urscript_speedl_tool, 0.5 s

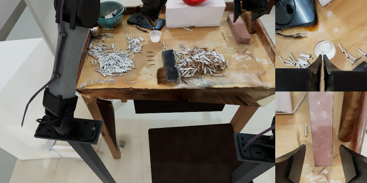R 408 484 743, 4 87 49, 100 0 -8, 67. L 36 477 737, 29 84 46, 79 6 -60, 3. Camera 559, -6 79 62, 100 8 0

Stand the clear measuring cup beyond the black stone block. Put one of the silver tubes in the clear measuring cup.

speedl(in_tool([0.011, 0.003, 0.021, 0.00, 0.00, 0.00]), a=5) # right
rq_move(56) # right
speedl(in_tool([0.000, 0.001, 0.000, -0.01, 0.01, 0.01]), a=5) # left
rq_move(255) # left
